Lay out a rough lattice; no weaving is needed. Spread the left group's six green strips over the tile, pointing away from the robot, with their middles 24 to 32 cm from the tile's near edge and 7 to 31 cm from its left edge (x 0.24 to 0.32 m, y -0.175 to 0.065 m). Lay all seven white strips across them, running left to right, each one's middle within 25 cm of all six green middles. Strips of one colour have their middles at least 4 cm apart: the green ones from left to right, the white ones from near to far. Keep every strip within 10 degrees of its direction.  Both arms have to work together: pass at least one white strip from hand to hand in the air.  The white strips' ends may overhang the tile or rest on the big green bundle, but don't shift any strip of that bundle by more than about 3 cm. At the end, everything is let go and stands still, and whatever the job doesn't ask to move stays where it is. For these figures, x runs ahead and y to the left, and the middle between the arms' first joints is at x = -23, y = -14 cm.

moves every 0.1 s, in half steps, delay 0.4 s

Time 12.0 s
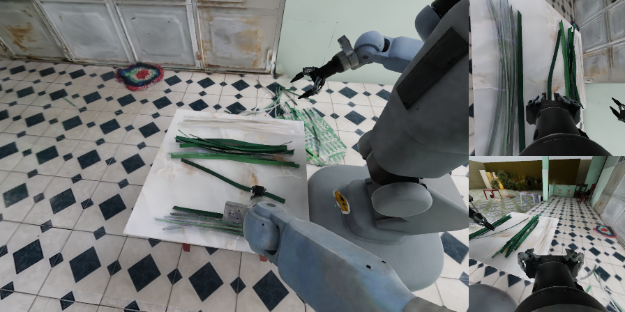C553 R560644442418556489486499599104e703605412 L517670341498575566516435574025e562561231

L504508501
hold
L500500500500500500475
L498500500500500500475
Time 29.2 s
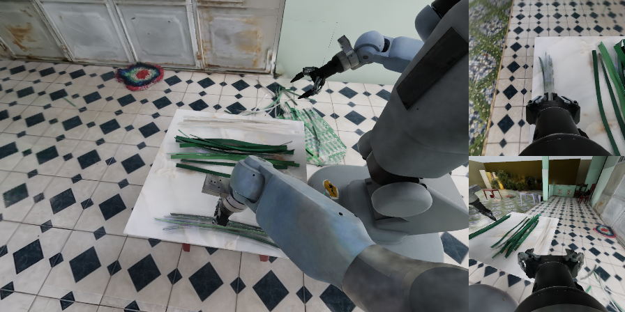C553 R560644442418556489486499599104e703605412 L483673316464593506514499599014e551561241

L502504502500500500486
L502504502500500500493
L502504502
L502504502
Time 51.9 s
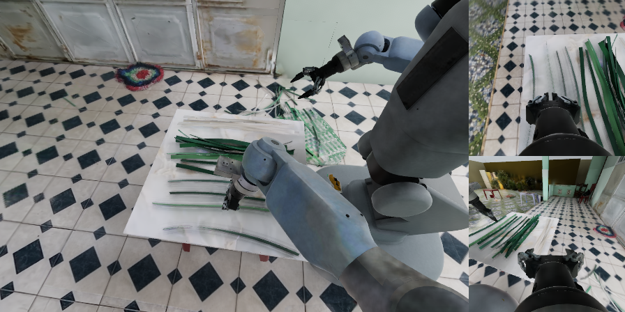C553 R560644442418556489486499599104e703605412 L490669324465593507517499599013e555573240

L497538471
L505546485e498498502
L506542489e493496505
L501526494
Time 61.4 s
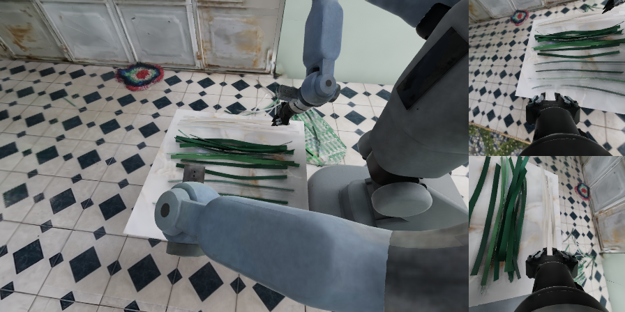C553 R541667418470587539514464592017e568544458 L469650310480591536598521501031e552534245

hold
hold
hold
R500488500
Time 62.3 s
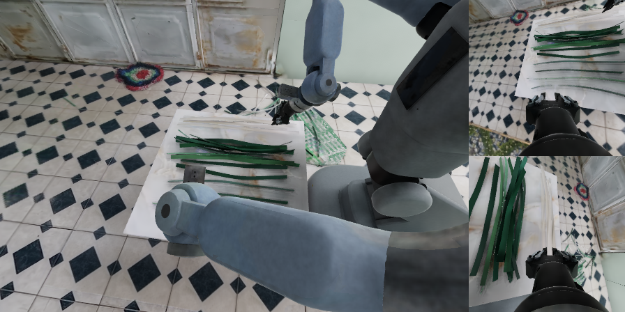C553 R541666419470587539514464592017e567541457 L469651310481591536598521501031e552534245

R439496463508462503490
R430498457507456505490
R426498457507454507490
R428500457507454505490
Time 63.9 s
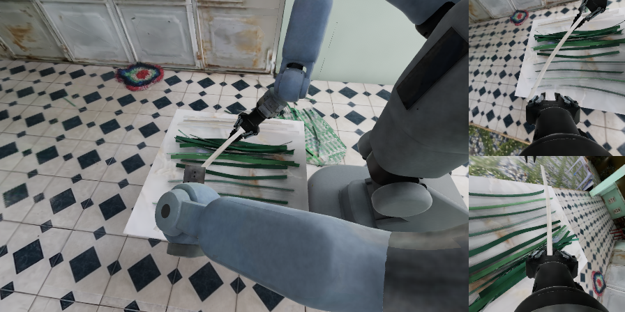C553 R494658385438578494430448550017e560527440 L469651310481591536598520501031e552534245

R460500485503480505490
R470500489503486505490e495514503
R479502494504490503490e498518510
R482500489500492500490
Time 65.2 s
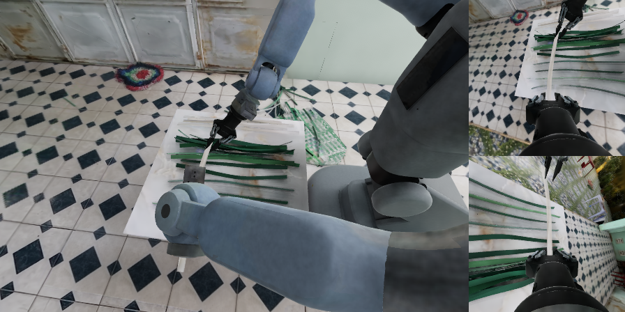C553 R476657375440576475420442517017e557530436 L469651310481591536598520500031e552535245

L495530503
L495518505
L497512506
L497504506
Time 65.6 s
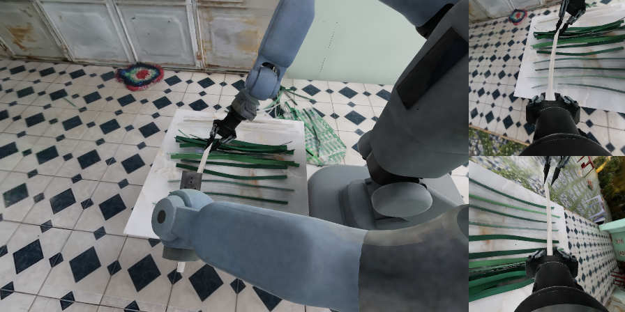C553 R476657375440576475420442517017e557530436 L467656309481591536598520499031e549537247

L499502506
L499500506500502500469
L499498506500502500469
L499498506500502500480
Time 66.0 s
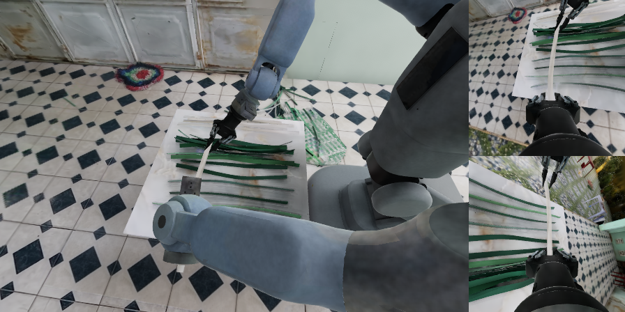C553 R476657375440576475420442517017e557530436 L466660309481591536598520499031e548540248

L501500506502502500484e501508496
L501500504502502500484e501508496
L501500504500500500484
hold
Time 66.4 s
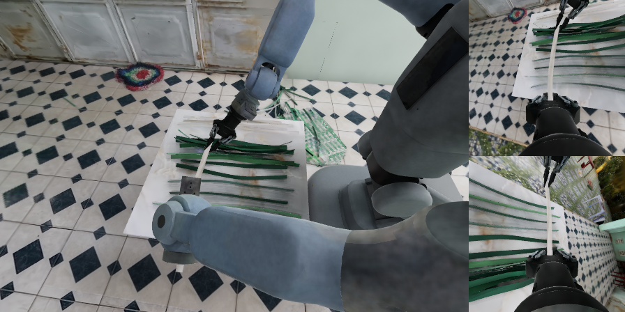C553 R476657375440576475420442517017e557530436 L466660309481591536598520499017e548540248

L501498504
hold
hold
R500500498500498500514
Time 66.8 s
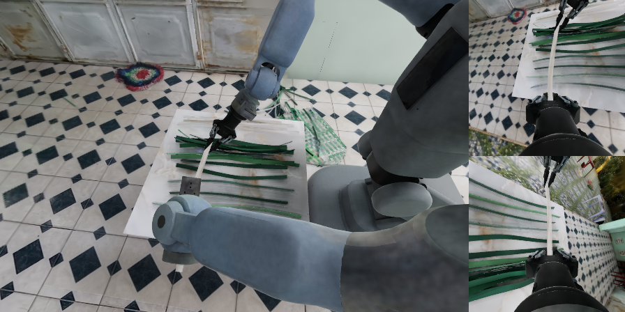C553 R476657375440576475420442517017e557530436 L466660309481591536598521499017e548540248

R500500498500498500514
R500500500500500500512
R499500504 L497500493
L497500493
L497502493
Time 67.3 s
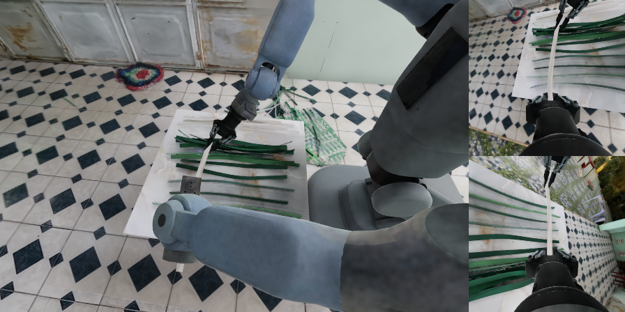C553 R476658374440576474420442516022e557530436 L466660310482591536598520498017e548540248

L499502496
L499502496
hold
R509500508498506500500
R516500515496512497500
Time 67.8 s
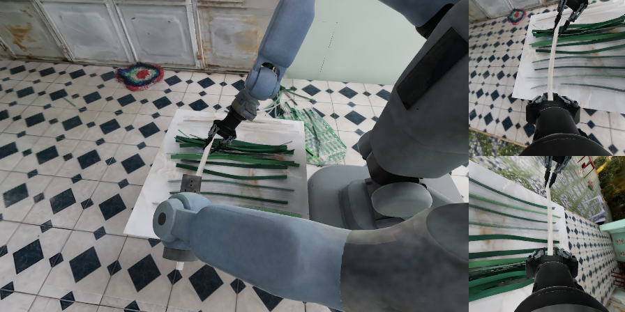C553 R476658374440576475420442516029e557530436 L466660310481591537598521498017e548540248

R539502533491524492500
R555500546486536489500
R577502558482544487500e546522585 L487504504504500499490
R587500562480550484500e555528591 L476506508506498499490
R595506563477552482500 L448512517513496498490
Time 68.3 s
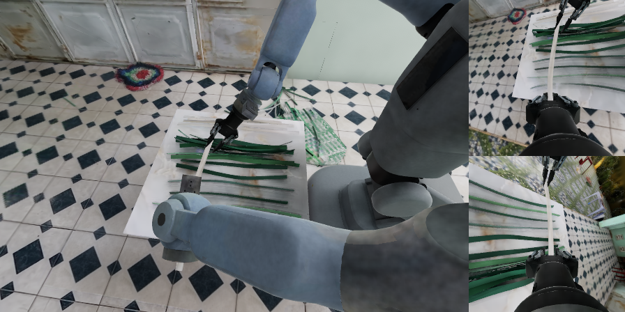C553 R478658377439576477421444523029e558531439 L466660310481591536598521498017e548540248

R593504559478552484500 L426516528519498497490
R590506564478552484500 L432542517512496500490
R591506560478552484500 L452560506508496501490
R588514566478554484500 L481562505e488566520
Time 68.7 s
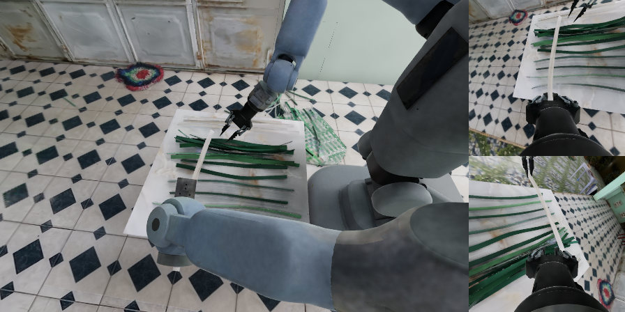C553 R493657391441580489430456556029e567534454 L463661311482590540598520500017e546543250

R589520562478552486500 L492556501e496554511
R588528566480552484500e583544561 L497536504
R588534564480552484500e586546556 L499522504
R576530556482546487500 L497508504
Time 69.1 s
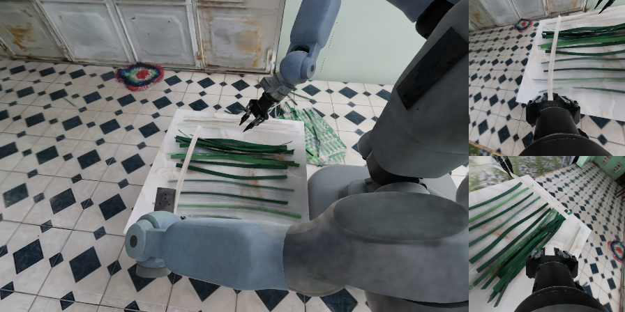C553 R510658404447585498455474585029e580538468 L452669315482587547598519502017e540554258

R566526550484540487500 L499502504
R552520541488532490500 L499498506500500500514
R544518536491526492500 L499498506500500500510
R531514522493518495500e538516513 L499498506500500500508
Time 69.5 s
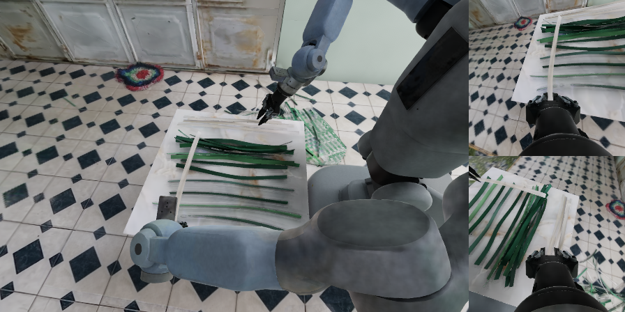C553 R527664418457590504488490599029e596545479 L452676314482586547598519503017e540561260

R522512516494512497500e529514509 L499498504
R509504506 L499498504
R504502501 L499498504
R504502501
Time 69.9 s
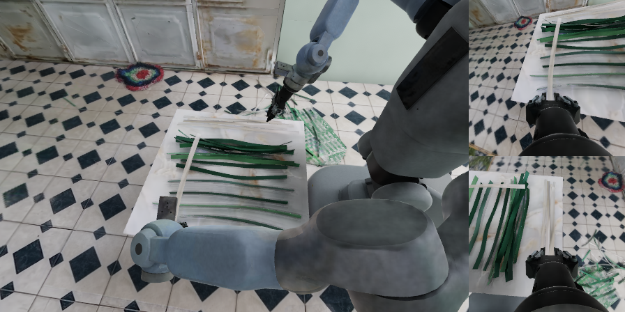C553 R537667425464593505509498600029e606548484 L452676314482587547598519503025e540561260

hold
R502502500
hold
hold
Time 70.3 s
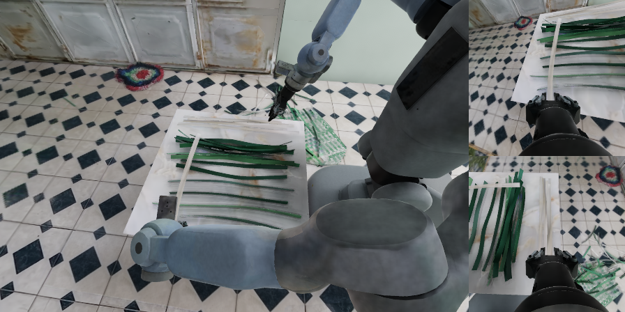C553 R538668426464593504513500599029e609549485 L452676315482587547598519503026e539561260

R502510500 L500488500
R502520500 L500476500
R502526502 L502450490500498500540
R501526504 L505432481500498500540
R501520504 L520434453500492500540
R502514502 L537450425500484500540
R500506500 L554462400500478500537e575474393
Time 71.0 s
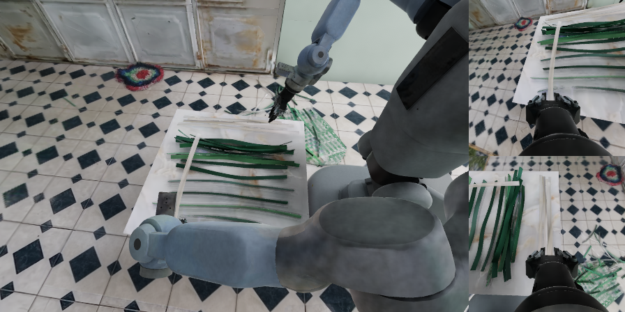C553 R539670426464593504513501599029e609550484 L452673316482587547598519503031e540559259

L558462398500478498524e588484393
R500502502502500500471 L559458405504478499510
R500502502502500500471 L555458406502478500500
R500502502500500498481 L556462402500478500500
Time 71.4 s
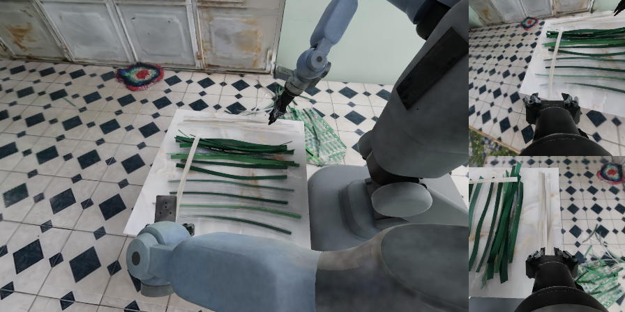C553 R539673427465593504513500599029e607551484 L456661304478587545597519512087e548550246

R500500502500500498484 L555462404500480500500
R498500500500500500484 L549466415502482500500e593514443
R498498500500500500484 L542472424502482500500e585522454
R498490500 L532478445502486500500
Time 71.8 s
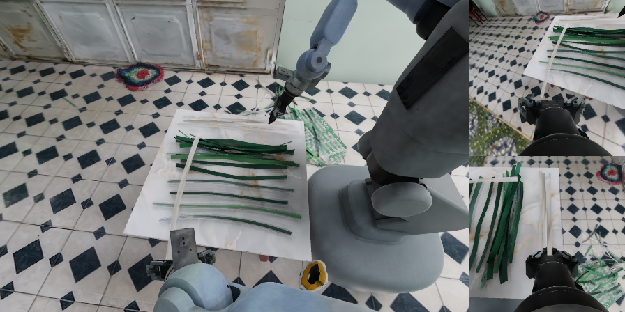C553 R539674427465593505513500599017e606551484 L467653283471587541594519528103e566547228

R498482500 L526482458502490500500
R498466500 L517486472502494500500
R498456498 L512492478500496500500
R496462497e529502507 L508496489
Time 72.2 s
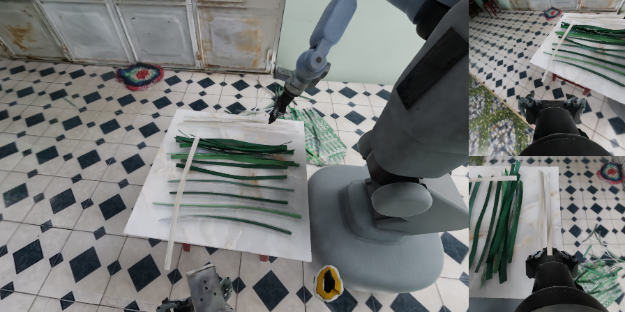C553 R539674427465594505513500599017e606550484 L476647266466587536590519540103e583549217

R496474497e523506506 L503498494
R500488498
R500496498 L503502496
L503502496
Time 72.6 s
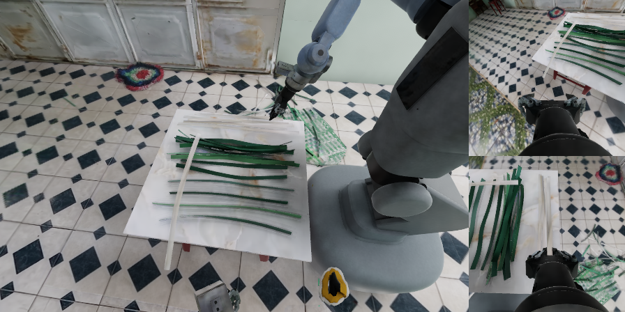C553 R539667427466594505513499599017e610549485 L479644261464586535588519544103e589550215

L503502496
hold
hold
hold
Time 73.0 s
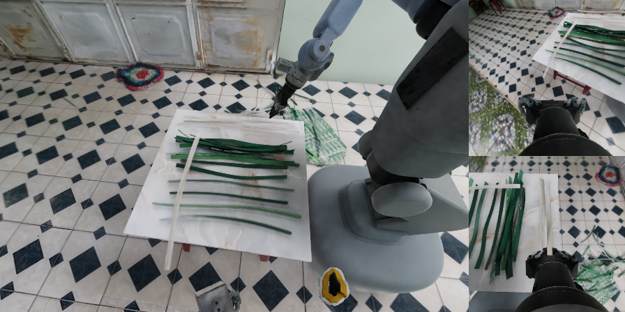C553 R539665427465594505513500599017e612550485 L479644260464586535588519544103e589550215

hold
R500486500
R500474500
R486464489500492502490
R475462477500484502490
R452476459500470502490
R436490448500458502490
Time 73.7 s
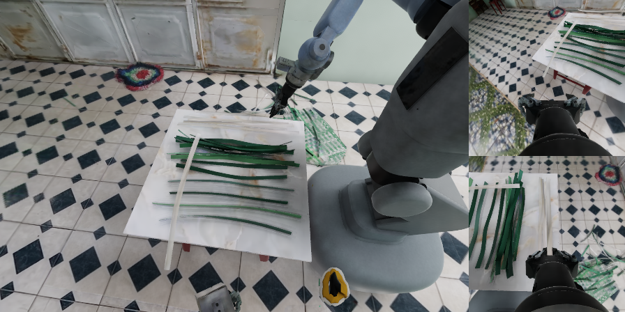C553 R539664427466594505513500599017e612549485 L479644260464586535588519544103e590550214

R424498446502454500490
R420498446502452500490
R417498443502450502490
R420502446502452500490
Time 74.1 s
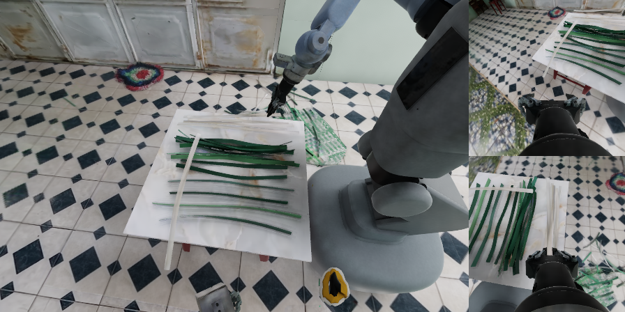C553 R533659421465594498496500600017e609547484 L479644260464586535588519544103e590550214

R420502444502452500490
R418500445500452500490e413470438
R420502446500454500490e411464428
R415500453504454501490
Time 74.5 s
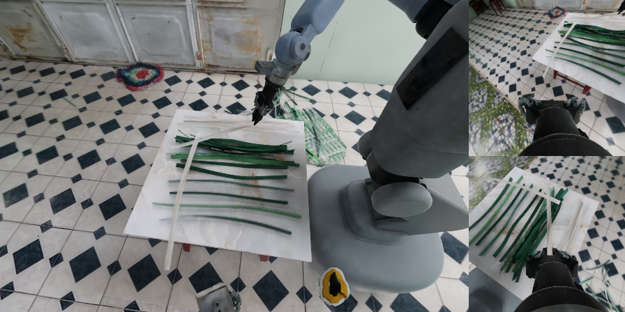C553 R518658408468594486460500592017e593544477 L479644260464586535588519544103e590550214

R417500451504452501490
R416500449502452500490
R419504451502454500490e423488395
R417504453502454502490e428496390
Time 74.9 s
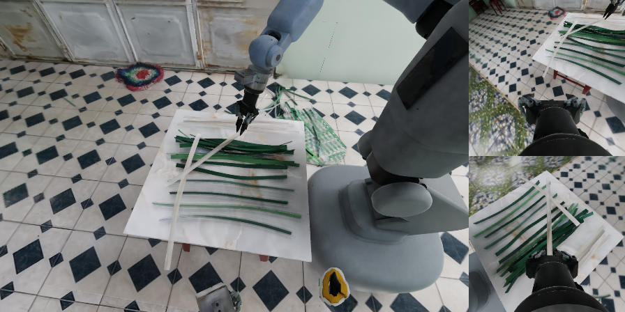C553 R503658395475594475430501571017e576539465 L479644260464586535588519544103e590550214

R421502462504458503490
R427502467504464501490
R444524474504472501490
R453540480502478502490e472566450
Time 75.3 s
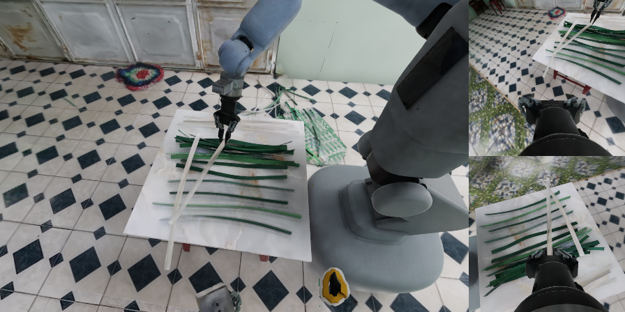C553 R488658381486594467409501541017e561537446 L479644260464586535588519544103e590550214

R476552496502490500490e485566481
R489550496
R498536498
R500524498
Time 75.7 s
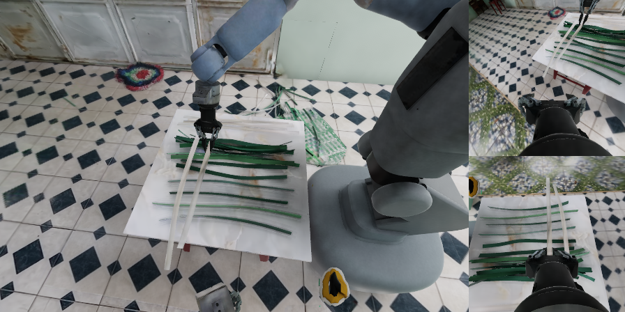C553 R476660374494594466401500517017e551542430 L479644260464586535588519544103e590550214

R498510500
R498504500e501512506
R500502500500498500514e501510506
R502502498498500500514
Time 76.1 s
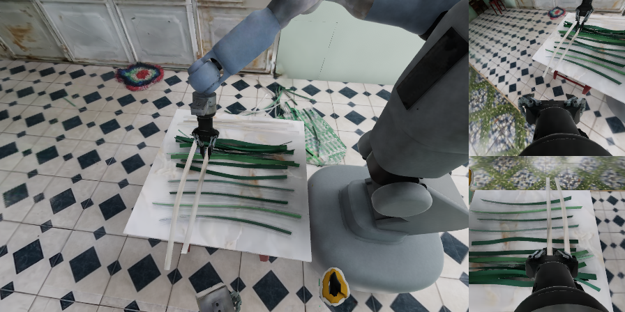C553 R474669373495594466401500515017e549552427 L479644260464586535588519544103e590550214

R500502500500500500512
hold
hold
hold
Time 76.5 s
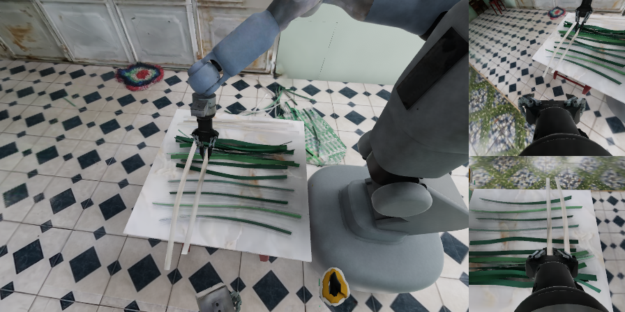C553 R474669373495594467401500514022e549553428 L479644260464586535588519544103e590550214

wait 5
R500488500
R500474500
R500448502
R500432502
R504444513500514502500e520474548
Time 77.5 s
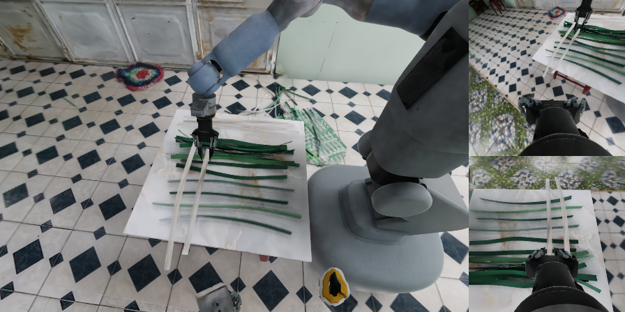C553 R474670373495594467401500514029e549553428 L479644260464586535588519544103e590550214

R514466527500526502500e529482566
R529486546500540502500
R537492555501548504500
R544494562501554504500
